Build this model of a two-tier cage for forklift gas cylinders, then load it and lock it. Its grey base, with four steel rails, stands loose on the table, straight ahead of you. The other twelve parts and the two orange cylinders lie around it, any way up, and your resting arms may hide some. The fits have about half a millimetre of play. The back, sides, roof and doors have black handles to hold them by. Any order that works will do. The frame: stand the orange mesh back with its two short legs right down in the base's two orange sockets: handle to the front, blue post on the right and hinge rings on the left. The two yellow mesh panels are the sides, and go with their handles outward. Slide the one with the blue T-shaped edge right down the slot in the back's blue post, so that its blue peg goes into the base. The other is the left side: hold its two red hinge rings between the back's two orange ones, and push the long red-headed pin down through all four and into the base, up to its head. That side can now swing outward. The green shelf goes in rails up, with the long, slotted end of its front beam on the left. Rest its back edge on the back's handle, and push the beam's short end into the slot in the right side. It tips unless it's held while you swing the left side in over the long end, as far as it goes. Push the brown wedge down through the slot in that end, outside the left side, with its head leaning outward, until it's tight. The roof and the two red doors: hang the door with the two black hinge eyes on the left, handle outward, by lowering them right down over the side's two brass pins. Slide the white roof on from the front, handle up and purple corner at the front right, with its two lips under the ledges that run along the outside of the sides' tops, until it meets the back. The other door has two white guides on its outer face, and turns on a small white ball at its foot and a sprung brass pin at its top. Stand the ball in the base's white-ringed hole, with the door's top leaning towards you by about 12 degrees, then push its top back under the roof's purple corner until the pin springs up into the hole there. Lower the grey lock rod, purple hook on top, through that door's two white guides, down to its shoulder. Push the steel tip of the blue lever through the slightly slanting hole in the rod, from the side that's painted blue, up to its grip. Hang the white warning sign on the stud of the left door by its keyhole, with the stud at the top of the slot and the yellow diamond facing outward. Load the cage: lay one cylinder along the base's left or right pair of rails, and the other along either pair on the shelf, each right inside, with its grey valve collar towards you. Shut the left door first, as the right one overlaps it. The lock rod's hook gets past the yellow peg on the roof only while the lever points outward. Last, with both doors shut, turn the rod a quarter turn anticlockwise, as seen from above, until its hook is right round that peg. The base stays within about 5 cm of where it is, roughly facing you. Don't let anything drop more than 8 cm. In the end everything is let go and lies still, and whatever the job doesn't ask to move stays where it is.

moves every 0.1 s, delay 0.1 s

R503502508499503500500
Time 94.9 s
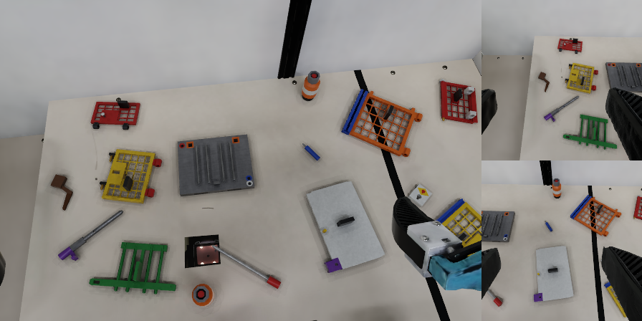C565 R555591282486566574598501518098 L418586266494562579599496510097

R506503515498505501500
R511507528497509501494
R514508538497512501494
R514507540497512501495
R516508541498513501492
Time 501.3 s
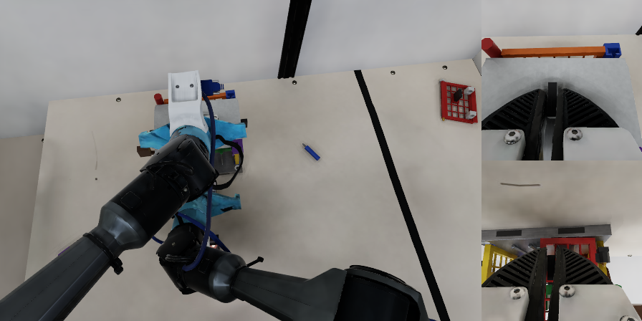C565 R475661316496565576400500495007 L476631334494572569600499509008

R501498492 L510500492
R501499493 L510500492
R501499493 L510500493
R500498493 L509500494
R500498494 L508500494
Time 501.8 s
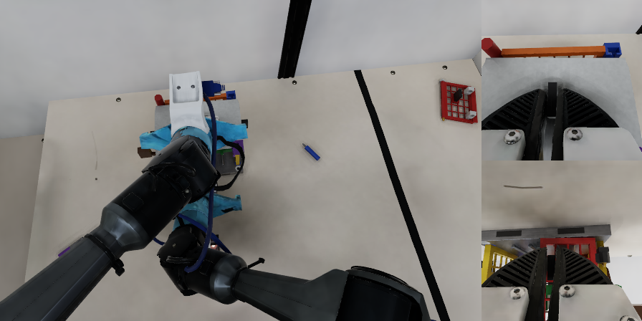C565 R475661315496565576400500495007 L476632333494572569600500509008

R499499495 L507500496
R499499496 L506500497
R498499497 L505500498
R498499498 L504500499
R497499499 L503500500
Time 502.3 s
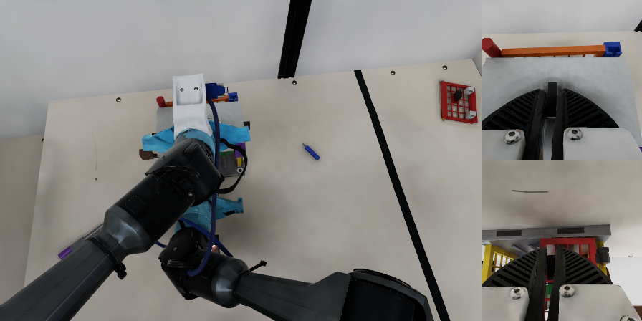C565 R476661314497565576400501495007 L477631332494572569600500508008

R497499499 L503500500
R497499499 L503500500
R498499500 L502500500
R498499500
R498499500
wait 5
R500499500 L502500500
R500499499 L502500499
R501499497 L503500498
R503499496 L505500496
R504499494 L506500494
R505500493 L506501494
R506500492 L506501493
R506500492 L506500493
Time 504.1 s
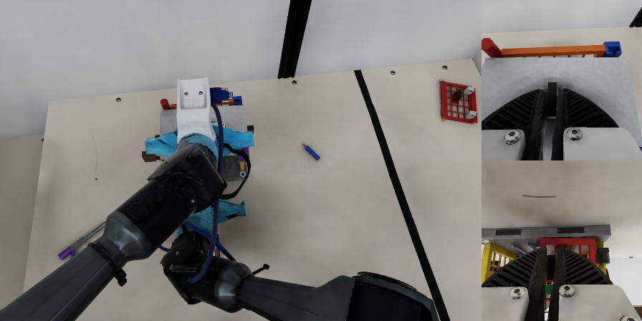C565 R478661313497565576400501495007 L479631330495572569600500506008

R505500492 L506500493
R505499493 L505500494
R503499494 L503500495
R502499496 L502500497
R501499497
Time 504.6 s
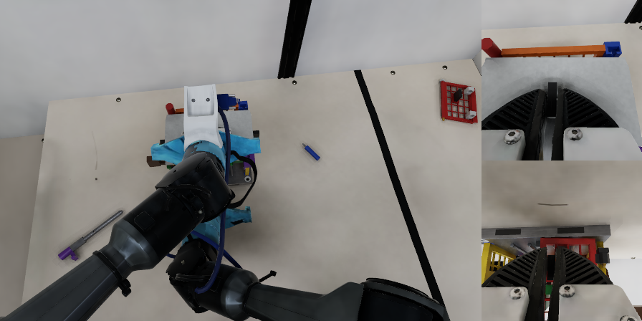C565 R480661310498565576400502495007 L482631328496572569600500506008

hold
hold
hold
hold
hold
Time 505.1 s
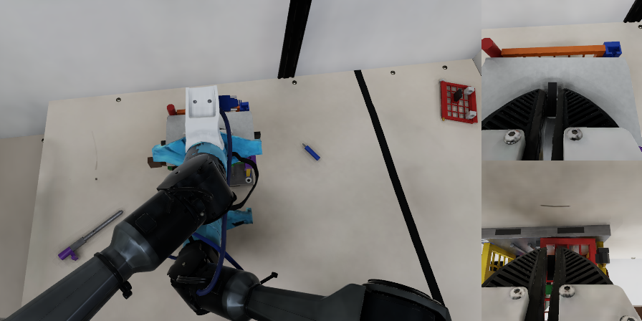C565 R480661309498565576400502495007 L482631327496572569600500506008

L498500501
L498500501
R498500500 L498500501
L498500501
L498500502
L498500501
L497500501
L497500502
L498500502
L498500501
R499500501 L498501502
R500500503 L498501502
R501500503500498500493 L497501503500497500492
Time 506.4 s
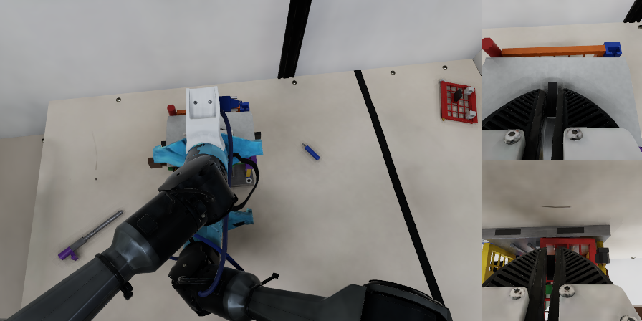C565 R481661309497565576400501495007 L482631327496572569600500506008

R502500504500497500493 L496501503500496500492
R504500505500496500493 L496501504500496500492
R504500505500496500493 L495501504500496501492
R504499505 L495501504500496501492
R505499504 L495501504500497501492
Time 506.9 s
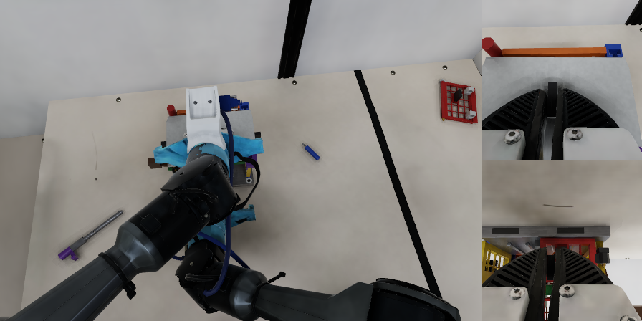C565 R481661310493565576401502490007 L482632327494572569600500509008

R504499504 L495501504500497501492
R504499504 L495501503
R504499504 L495501503
R504499504 L495501503
R503499504 L495501503
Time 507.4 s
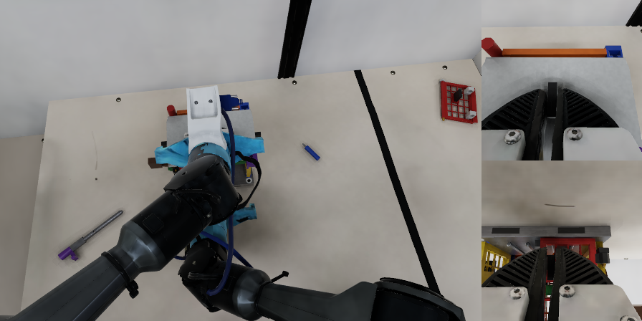C565 R481661310492565576401501489007 L482632327493572569600500510008

R503499503 L495501502
R503499503 L495501502
R503499503 L495501502
R503499502 L496501501
R503500502 L496501501
R503500502 L496501501
R503500502 L496501501
R502500502 L496501501
R502500501 L497501501
R502500501 L497501501
L497501501
L497501501
L498501501
L498501500
R500500500500500501514 L499501500499500500514
R500500500500500501514 L499500500499500500514
R500500500500500501511 L499500500500500500511
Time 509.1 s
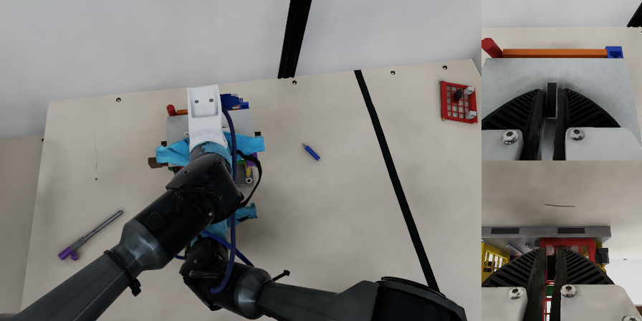C565 R481662310491566575401501487012 L483632328493572569599500510015

R501497502
R502496502 L499500498
R502496502 L499501498
R502497502 L499501498
R502497502 L499501498
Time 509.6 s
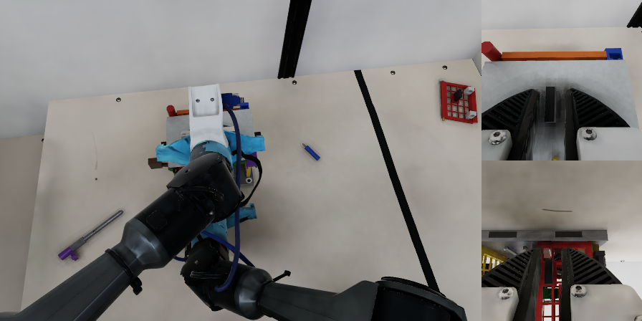C565 R480662310490566575401501486017 L482632328493571570600501510021

R502497501
R501498501
R501498501
hold
hold
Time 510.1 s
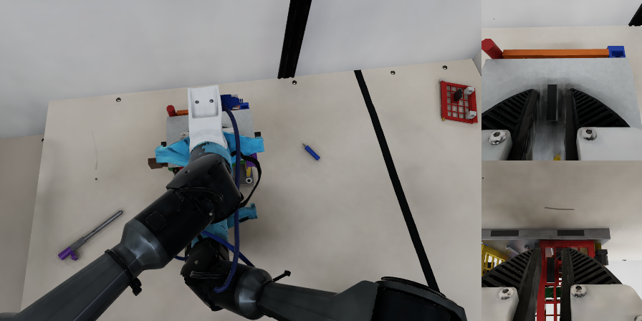C565 R481662310491565575401501487018 L482632328492572569599501510021

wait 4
R500500494 L501494498
R500499487 L501489496
R505493479500501500505 L493480494499500500500
R508488473499502501505 L483473494498499501500
R516479477498505503512 L471474495497499502500
R523473483498507505510 L461479496496499503500
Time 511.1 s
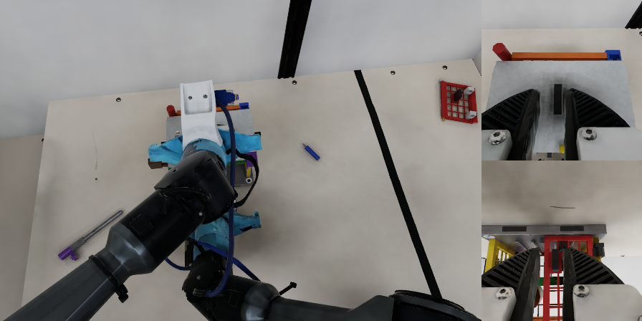C565 R483658305491565576401500489022 L480626326494573569600499510021

R524473489498507505506 L461485497495499503500
R526474491498507504513 L460491494494499503500
R529474492497507504513 L460495491493500504500
R531473493497507505508 L458497490493501504500
R523482494497505503500 L469499492494501503500
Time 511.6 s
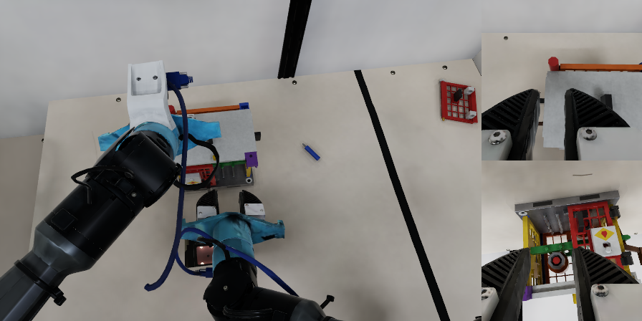C565 R493643300493565576401490500039 L463619325492576564599501511021

R525483493497506504512 L470502488493501502500
R528482491496506505512 L467506484492502501500
R532479489496507506508 L464507480491503501500
R527483494496507508508 L463510476490504500500
R520488498496508509507 L466512472489504499500
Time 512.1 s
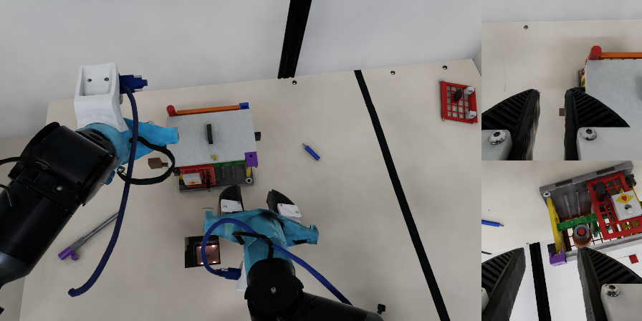C565 R503634298494567574402482508050 L450619320493581558600501510021

R515491501497508510505 L469514469488505498500
R508494507498508512500 L472515466489506497500
R503496513499509513500 L474514464490507496500
R497498516499509514500 L478513465491507495500
R493497519500509516500 L482511463493508493500
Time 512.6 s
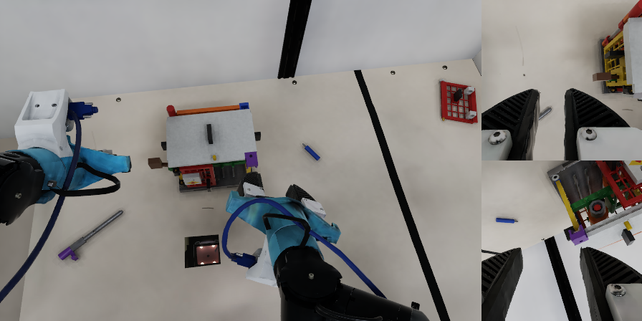C565 R510630301495567574407469522054 L436623308500588548600497504021

R492495523501510518500 L485511461495509491500
R491497520501507515500 L490509467496508493500
R492496523501508516500 L494506467499509491500
R493495527501510518500 L496504465501509490500
R495494531501511521500 L499502465505510489500
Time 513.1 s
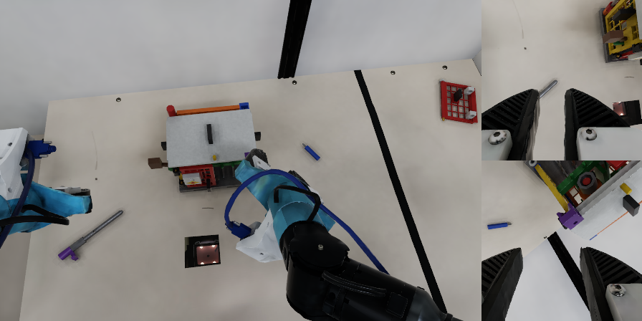C565 R511628309493565576420451535054 L429626294514588545599486497021

R496493532502512522500 L503500467509510488500
R497493533502512522500 L506496473513509489500
R498492534502512522500 L508493477517508490500
R500492534502511522500 L509491484519507493500
R501492534502511523500 L508489489520506495500
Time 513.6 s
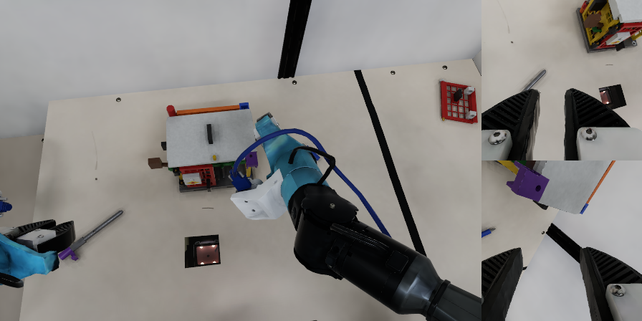C565 R513625322491560579446430547054 L428625282530576557595473485021

R503492533502511523500 L507491493516504497500
R505492533502511523500 L506492496512503498500
R507491533502511523500 L506495498506503498500
R508491534503510524500 L506497499502503498500
R510490533503510524500 L506499499500503498500
